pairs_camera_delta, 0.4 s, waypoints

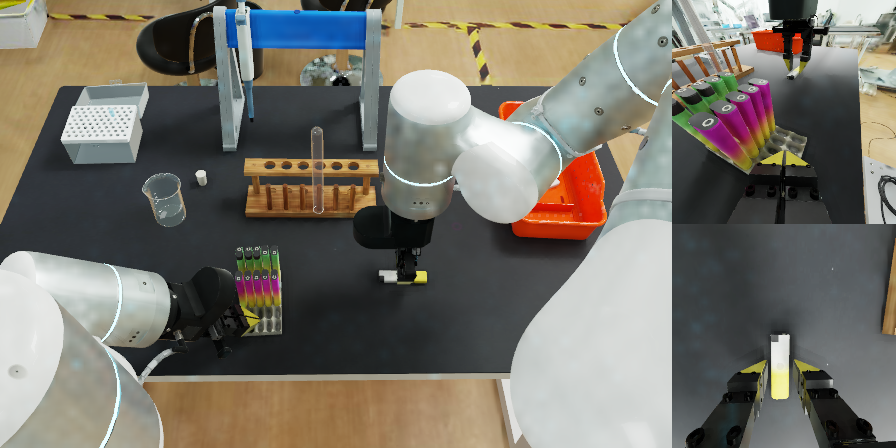R 113 81 1019, 1 63 77, 1 -77 63, 32. L -135 155 953, 62 20 76, 44 71 -55, 0. Camera 859, 1 -63 -78

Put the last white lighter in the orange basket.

R: position x=-1 y=+5 z=+6 rotation rx=+0.4 ry=-0.1 rz=+0.4 grip=-19 | L: rotation rx=-0.6 ry=+0.2 rz=-0.4
